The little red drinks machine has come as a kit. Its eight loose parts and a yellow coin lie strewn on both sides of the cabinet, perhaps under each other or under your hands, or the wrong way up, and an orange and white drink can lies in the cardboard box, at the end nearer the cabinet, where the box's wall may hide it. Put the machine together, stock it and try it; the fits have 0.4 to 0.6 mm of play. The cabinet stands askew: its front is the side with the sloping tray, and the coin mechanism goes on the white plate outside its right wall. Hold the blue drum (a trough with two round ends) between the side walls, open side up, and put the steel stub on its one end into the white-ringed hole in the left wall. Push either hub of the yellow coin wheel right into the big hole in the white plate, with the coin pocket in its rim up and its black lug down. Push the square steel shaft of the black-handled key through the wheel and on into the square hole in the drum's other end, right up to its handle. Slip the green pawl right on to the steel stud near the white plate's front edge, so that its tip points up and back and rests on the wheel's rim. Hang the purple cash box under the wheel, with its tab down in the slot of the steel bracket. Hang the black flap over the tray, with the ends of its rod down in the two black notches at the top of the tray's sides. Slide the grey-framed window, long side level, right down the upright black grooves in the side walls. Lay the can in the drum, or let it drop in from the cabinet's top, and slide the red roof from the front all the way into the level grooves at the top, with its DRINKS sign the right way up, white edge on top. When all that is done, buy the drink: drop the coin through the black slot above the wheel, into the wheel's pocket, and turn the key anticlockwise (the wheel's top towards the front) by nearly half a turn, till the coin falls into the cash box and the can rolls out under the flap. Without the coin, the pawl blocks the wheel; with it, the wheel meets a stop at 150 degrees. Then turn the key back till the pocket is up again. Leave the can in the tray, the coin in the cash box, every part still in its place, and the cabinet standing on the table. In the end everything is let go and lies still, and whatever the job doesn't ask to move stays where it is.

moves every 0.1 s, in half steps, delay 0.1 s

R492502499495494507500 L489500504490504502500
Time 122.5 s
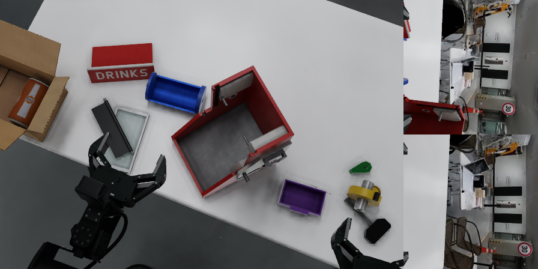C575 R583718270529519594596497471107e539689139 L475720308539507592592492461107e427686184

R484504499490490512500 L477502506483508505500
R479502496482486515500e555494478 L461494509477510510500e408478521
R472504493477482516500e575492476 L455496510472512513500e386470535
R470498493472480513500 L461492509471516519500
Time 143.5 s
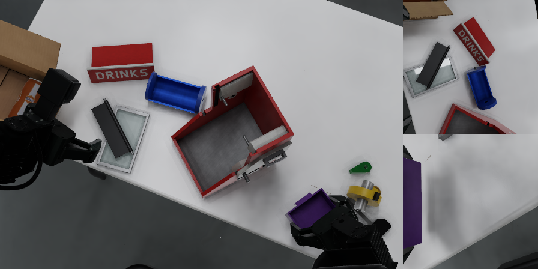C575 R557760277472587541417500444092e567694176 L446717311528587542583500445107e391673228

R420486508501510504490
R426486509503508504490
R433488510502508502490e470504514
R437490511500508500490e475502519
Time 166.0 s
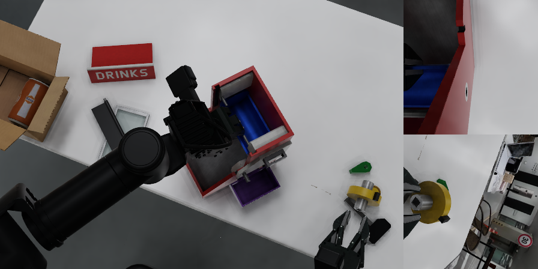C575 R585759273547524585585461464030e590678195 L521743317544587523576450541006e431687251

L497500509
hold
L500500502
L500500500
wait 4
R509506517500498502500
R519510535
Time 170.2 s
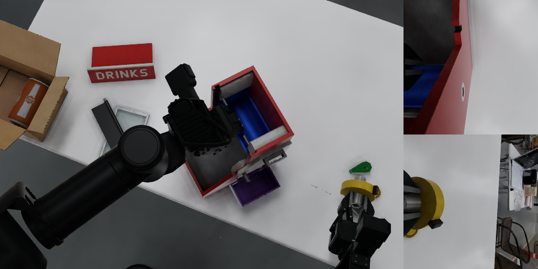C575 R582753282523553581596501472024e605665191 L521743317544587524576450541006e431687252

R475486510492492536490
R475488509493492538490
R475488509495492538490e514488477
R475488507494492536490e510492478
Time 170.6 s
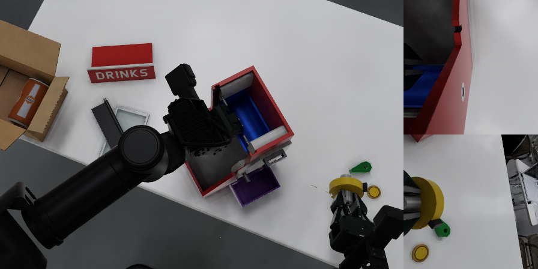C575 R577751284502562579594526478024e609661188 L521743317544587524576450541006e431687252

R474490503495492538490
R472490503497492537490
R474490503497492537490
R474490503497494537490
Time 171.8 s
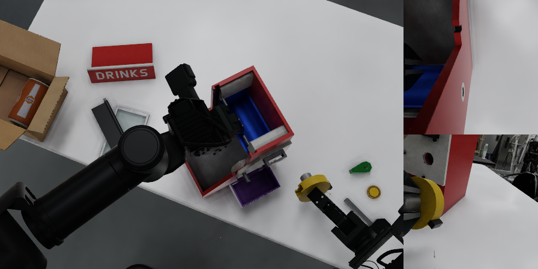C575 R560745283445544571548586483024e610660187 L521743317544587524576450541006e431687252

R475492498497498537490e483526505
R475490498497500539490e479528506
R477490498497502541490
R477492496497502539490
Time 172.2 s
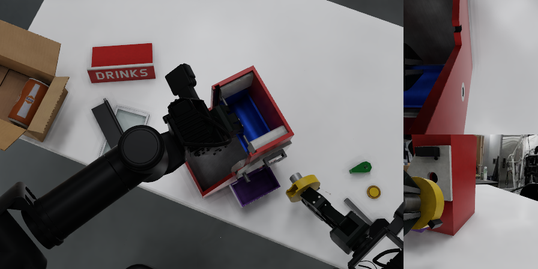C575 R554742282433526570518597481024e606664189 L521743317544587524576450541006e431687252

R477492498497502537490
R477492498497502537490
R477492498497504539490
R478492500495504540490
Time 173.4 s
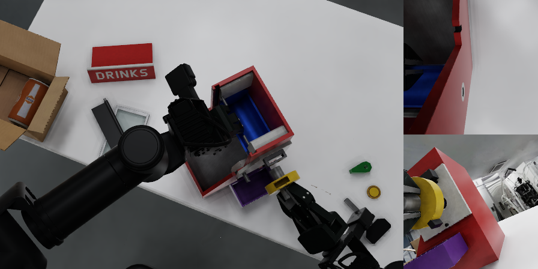C575 R544737285436487575455586476024e588678200 L521743317544587524576450541006e431687252

R492500512
R490498514
R491498516
R494498511
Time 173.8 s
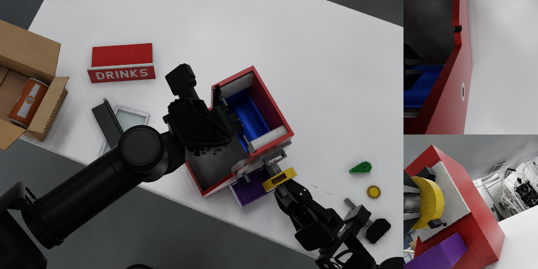C575 R543738287436487576454586476024e585678202 L521743317544587524576450541006e431687252

R497498505
hold
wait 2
R497498507
R494496513
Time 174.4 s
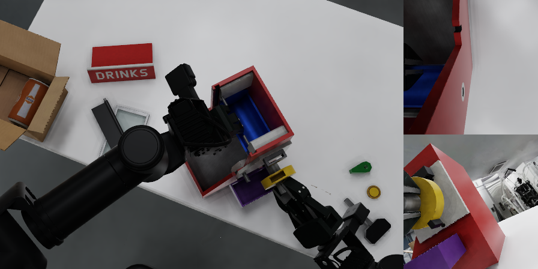C575 R542737288436487576454586476024e584678203 L521743317544587524576450541006e431687252

R494496511
R495496507
R497496507
R495494507
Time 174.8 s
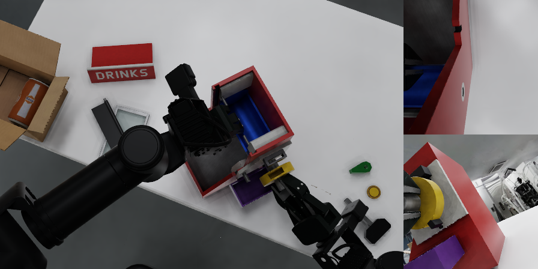C575 R542737289436487576454586476024e584678204 L521743317544587524576450541006e431687252

R495492507
R495496505
R497498507
R497498505
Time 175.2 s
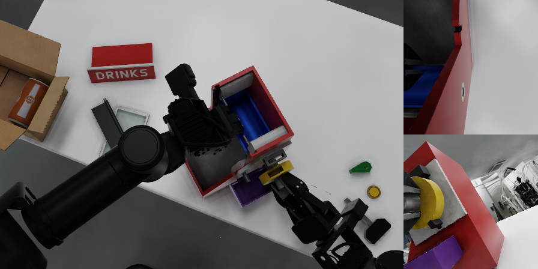C575 R541737290436487576454586476024e583678204 L521743317544587524576450541006e431687252

R496498503
hold
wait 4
R495498507
R493498516
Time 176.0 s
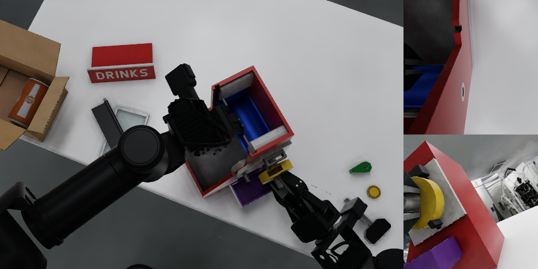C575 R541737290436487576454586476024e581679206 L521743317544587524576450541006e431687252

R491500518
R493500516
R494500513
R496500511
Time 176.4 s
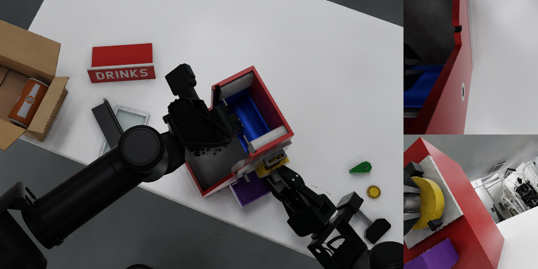C575 R539737293436486576454586476024e578679208 L521743317544587524576450541006e431687252

R496500511
R497500507e471502517
R497500507e478502514
R501500504e487500508
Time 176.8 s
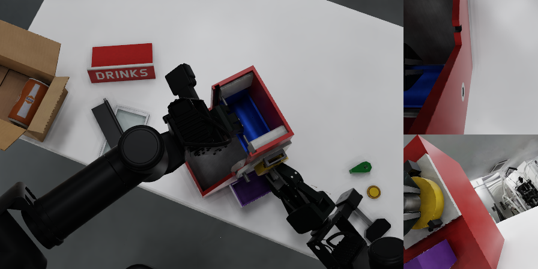C575 R539737294435487575455586476024e575680210 L520743317544587524576450541006e431687252

R500500500e499498504
hold
Re497498507
Re493498507
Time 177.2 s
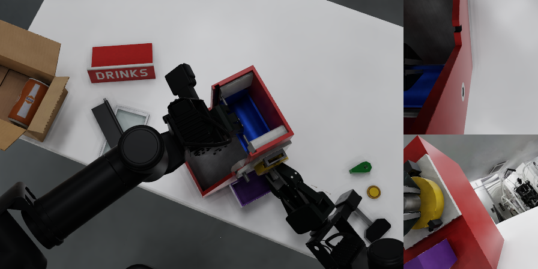C575 R539737294436486576454586477024e575680210 L520743317544587524576450541006e431687252

Re493498507
R500500500500498500514e493500505
R500500500500500500514e493500505
R500502500500500498511
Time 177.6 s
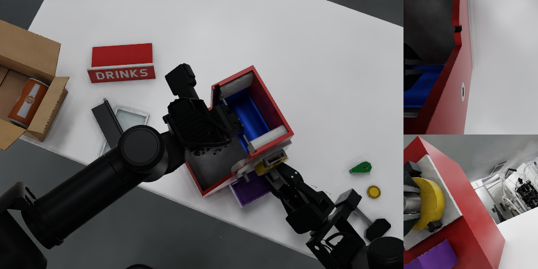C575 R539737295436486575454586476033e574680211 L520743317544587524576450541006e431687252

hold
R502504498
R502504498
hold
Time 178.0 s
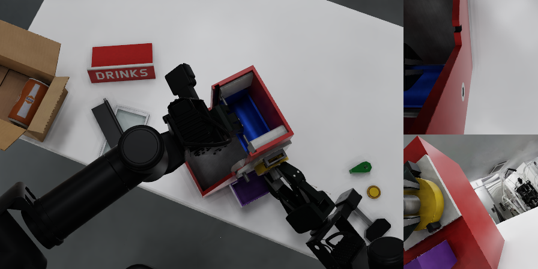C575 R539737294436486575454586476036e574679211 L520743317544587524576450541006e431687252

hold
hold
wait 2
R510500488
R517502479
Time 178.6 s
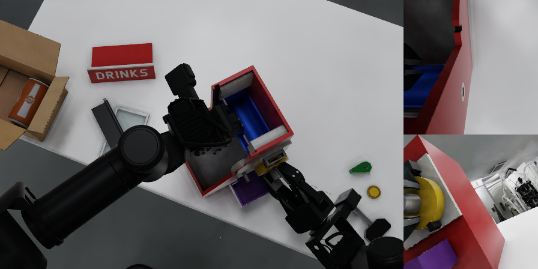C575 R539737294435486575455586476036e576679209 L520743317544587524576450541006e431687252

R523502469
R518502466
R525506471493500497500
R528508477486498490500
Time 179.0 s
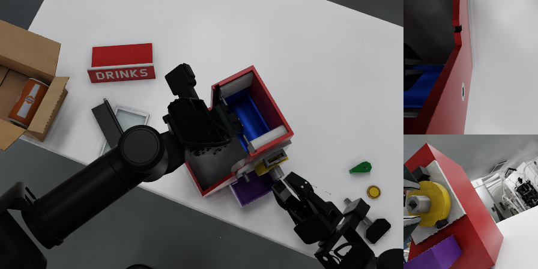C575 R543738288435488575455586475036e583678204 L520743317544587524576450541006e431687252

R547510477478504490500
R561514475472512489500
R564520472470516491512
R562522471468516493512e545482425
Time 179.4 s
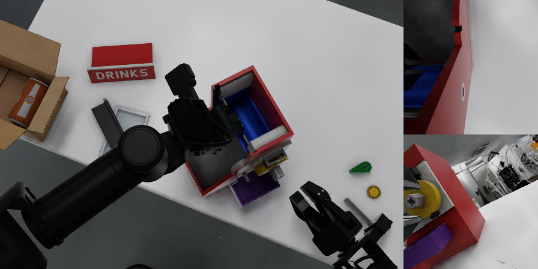C575 R555742283440510580461583461039e597674192 L520743317544587524576450541006e431687252

R536512483483510497509e519496450
R540510485484512499511
R549520481473514497509
R542514484481510497506
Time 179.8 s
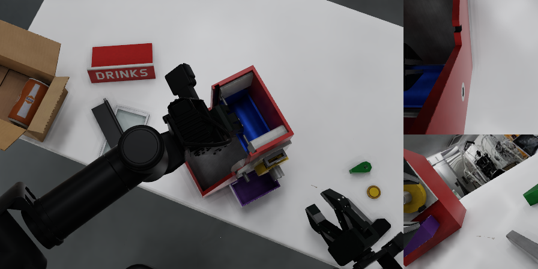C575 R565747280448526581460577450054e602671182 L520743317544587524576450541006e431687252

R538512485481508497510e509496460
R547520481471512499509e510494452
R569520475467518500514
R562520475467516500510
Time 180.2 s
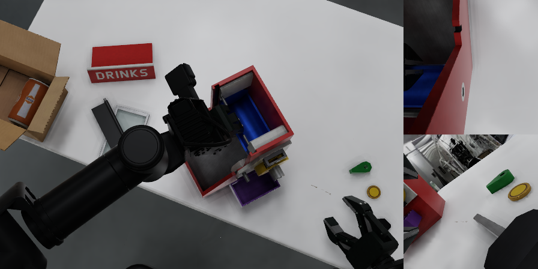C575 R575751276455542579456566440066e605669174 L520743317544587524576450541006e431687252

R559516477468514502512
R557516476467516506508
R556516474467518508505
R551514477469518510500
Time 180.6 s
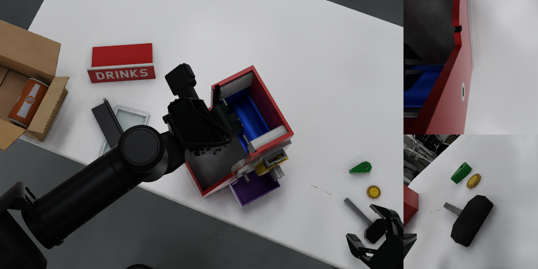C575 R586754271461559571450551430077e604669166 L520743317544587524576450541006e431687252

R545512480472518513500
R540508483474516513500
R523504490483510509500
R517502495485510509500
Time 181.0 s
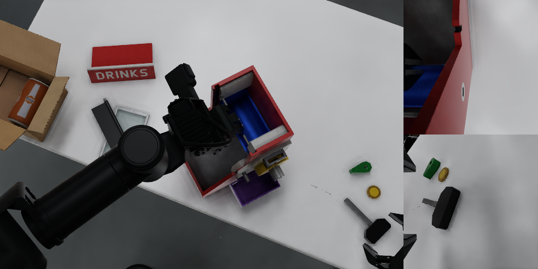C575 R595757267463570561440532427078e599674161 L520743317544587524576450541006e431687252

R517508491482510511500e478522502
R515506493484510511500e477522506
R512504498491508506500
R510504498489506508500
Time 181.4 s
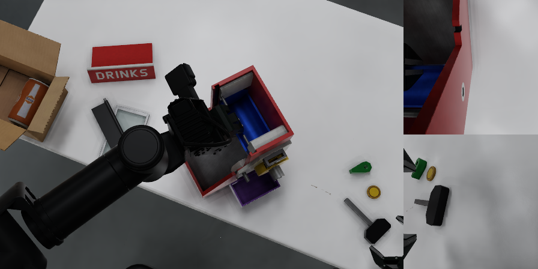C575 R599758265462575555434520428078e596678162 L520743317544587524576450541006e431687252

R509508496486508511500
R512506500486510511500e471526517
R506504501489506508500e464530513
R501506504490510512500
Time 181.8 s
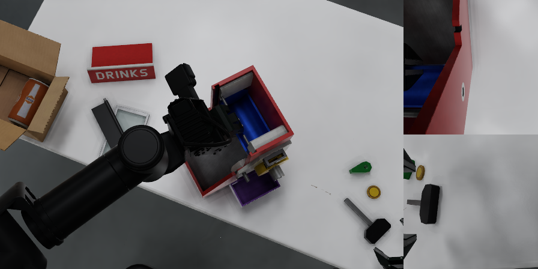C575 R600759264459577549430508429078e594680165 L520743317544587524576450541006e431687252

R502510500486510513500
R501504504491506508500
R499498506e485512507
Re484512503
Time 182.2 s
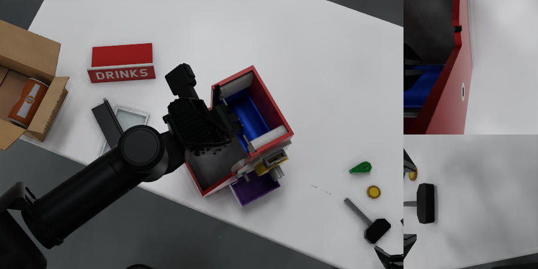C575 R601761264458579545427500432078e591682168 L520743317544587524576450541006e431687252

hold
hold
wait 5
R492518510
R483534517
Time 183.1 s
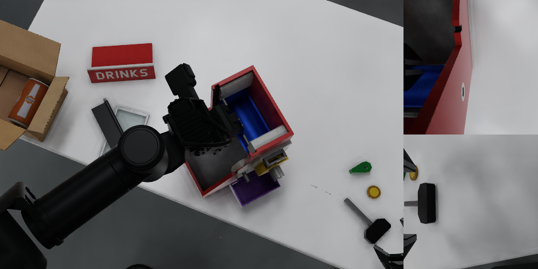C575 R600762264457578545427499432078e588684170 L520743317544587524576450541006e431687252

R478534522e463524533
R482528522e459524534
R487516519
R496508513
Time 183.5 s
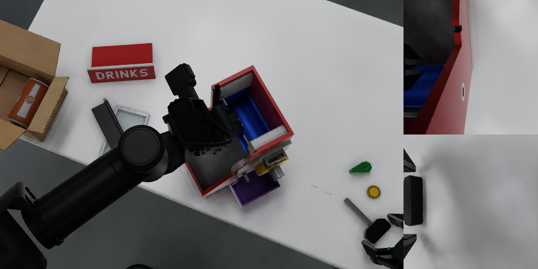C575 R596769268457578545427499432078e584687174 L520743317544587524576450541006e431687252

R501500508502502500487
R501498506502500500487e491504504
R500498502500500500491
hold
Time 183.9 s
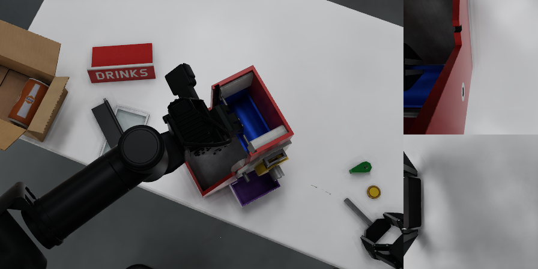C575 R596769269457578546427499432066e582688176 L520743317544587524576450541006e431687252

hold
hold
hold
R500500502500500500484
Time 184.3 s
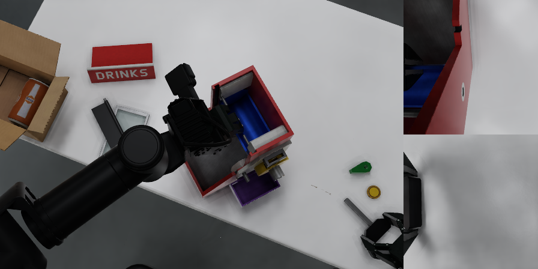C575 R596769268457578546426499432066e582688176 L520743317544587524576450541006e431687252

R500500500500500500484
R500500500500500500489
R500500500500500500491
R500500500500500500491
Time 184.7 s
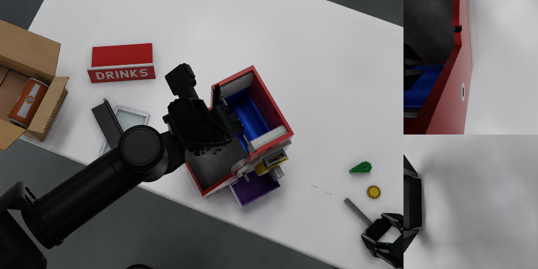C575 R596769268457578546426499432060e582688175 L520743317544587524576450541006e431687252

R500500500500500500491
R500488500
R500478500
R502458502
R504446499
R502464502e490506488
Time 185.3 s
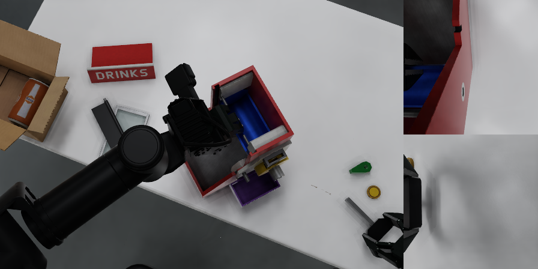C575 R596762269457578545426499432060e582688173 L520743317544587524576450541006e431687252

R502488500e487508498
hold
hold
hold
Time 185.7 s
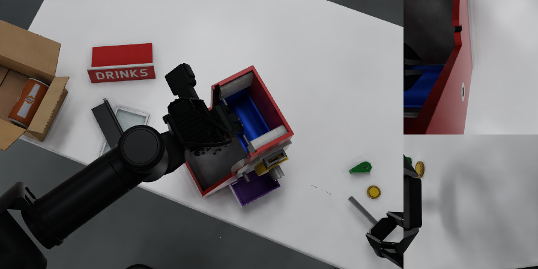C575 R596760268457578545426499432060e580689172 L520743317544587524576450541006e431687252

hold
R478480500502504498490
R455462498502508498490
R437458497504508499490
R434464494502508500490
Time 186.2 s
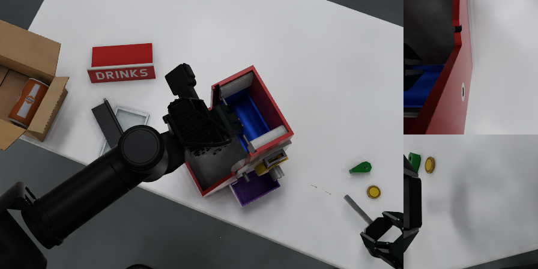C575 R589754268460578548423501436060e576690167 L520743317544587524576450541006e431687252

R432468492502508502490
R455478496
R454480494500506502490
R446474493500510500490
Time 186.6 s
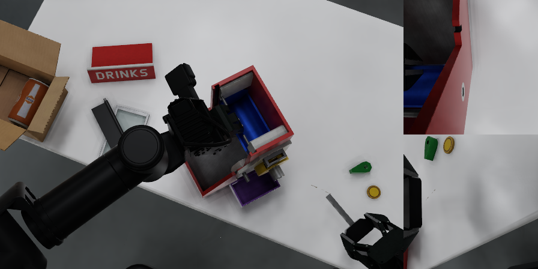C575 R580750267462578550421500439060e570692162 L520743317544587524576450541006e431687252

R426468495502508502490
R448480495
R451478497502506502490
R444474496502510502490e481502483
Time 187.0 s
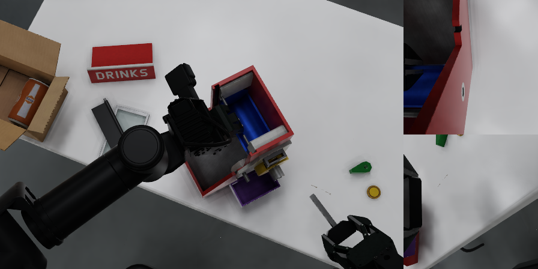C575 R569744266466578553417501445060e563694159 L520743317544587524576450541006e431687252

R430470496503510504490e481500483
R451478497
R462484505500504502490
R467488510500506502490
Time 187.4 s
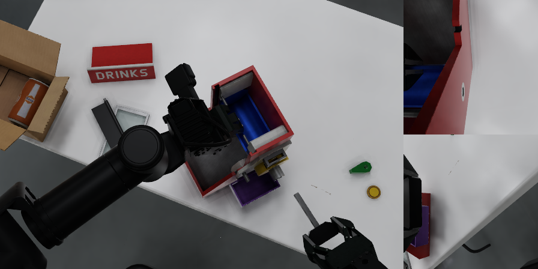C575 R560740265467577555414500449060e560694157 L520743317544587524576450541006e431687252

R468488512502506502490
R476488512502506500490e505500507
R479492508e516498507
R489492506
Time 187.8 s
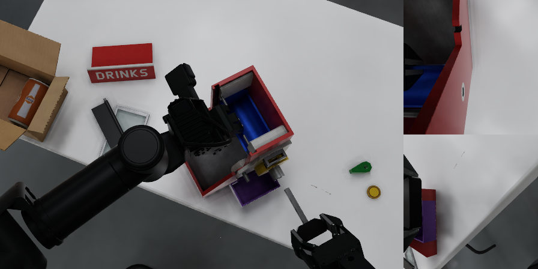C575 R554739267469576557412499453060e558695158 L520743317544587524576450541006e431687252

R492494510
R494496513
R495498517
R495500515e517500515
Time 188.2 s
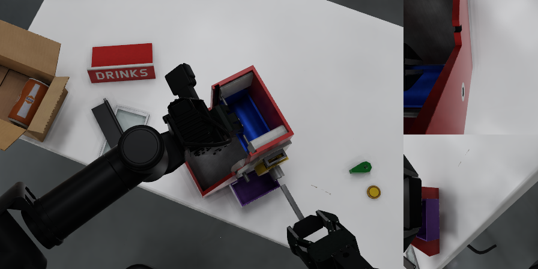C575 R552738269469576557412499452060e559695160 L520743317544587524576450541006e431687252

R496500511e522498510
R503500504
hold
hold
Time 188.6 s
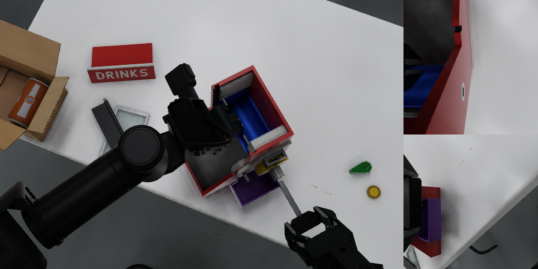C575 R551738270469576557412499453060e561695161 L520743317544587524576450541006e431687252

hold
R502500502502502498490
R501500504503502495490
R498500502503500493490
R496498501503500493490
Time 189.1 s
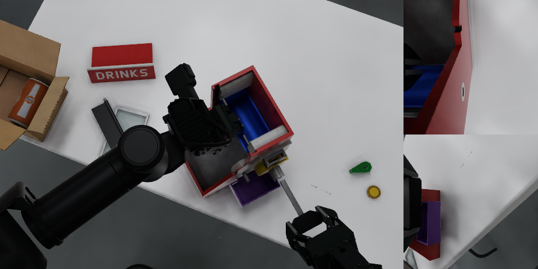C575 R552738271471576558412502453060e561695161 L520743317544587524576450541006e431687252

R498500502503500493490e513496496
R500502500503500493490e515496495
R504500501504500491490
R501498504505500493490
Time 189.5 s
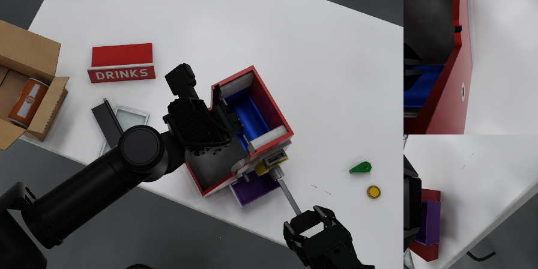C575 R552738271475576560412507453060e563694160 L520743317544587524576450541006e431687252

R498500502505500493490
R500500502504500491490
R500502500503500491490
R500500500503500493490e511496496
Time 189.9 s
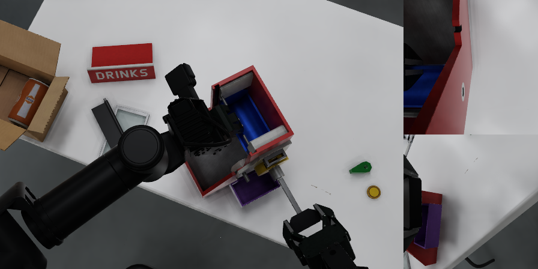C575 R551738272478576561412512453060e563694159 L520743317544587524576450541006e431687252

R500500502505500493490e513496496
R505500503504500491490
R501498504505500493490
R501498504505502493490
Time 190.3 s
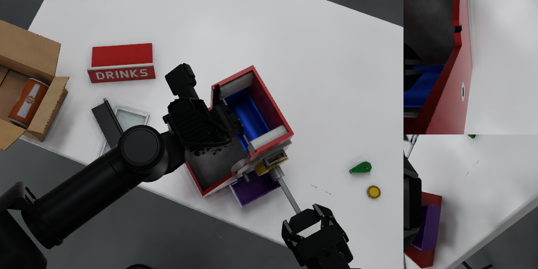C575 R551738272481575563413517453060e564694159 L520743317544587524576450541006e431687252

R498498502503502493490
R494498503
R495496507
R500494510
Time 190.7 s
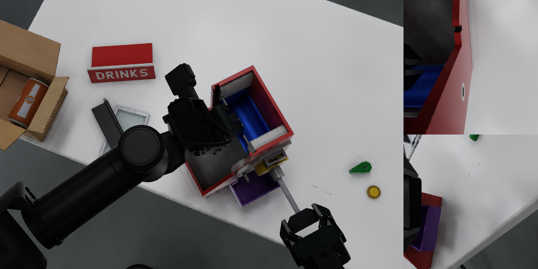C575 R551738272483575564414520454060e564694159 L520743317544587524576450541006e431687252

R497496509e510498508
R497496509e512498508
R497496509
R501500506
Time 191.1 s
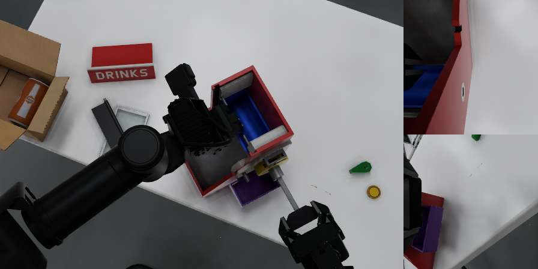C575 R550737273483575564413520454060e565694160 L520743317544587524576450541006e431687252

R501502504
hold
hold
hold
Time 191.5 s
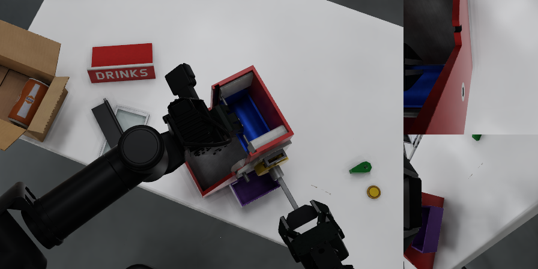C575 R550738274483575564413520454060e565694160 L520743317544587524576450541006e431687252

hold
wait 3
R497500507500500502490
R494500513499500504490 L500500500498502500495
R491498520496500509490
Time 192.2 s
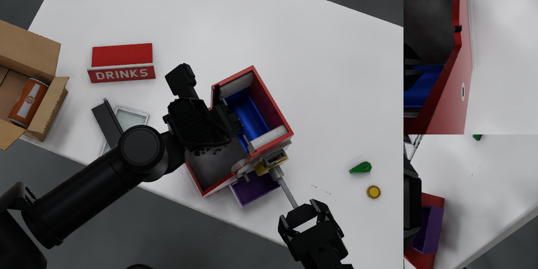C575 R549738275483575564413519454060e565694162 L520743317544587523576450541006e431687252

R490498524494500509490
R488498526496500509490
R488498524496500509490
R488498524496500511490
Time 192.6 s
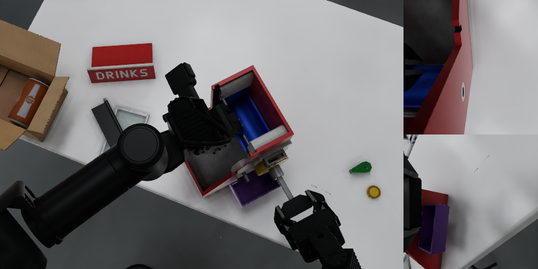C575 R547738279478576561412512454060e564695168 L520743317544587523577450541006e431687252

R490498524496500511490
R495498515497500507490
R494498513497500505490
R494498513497500505490
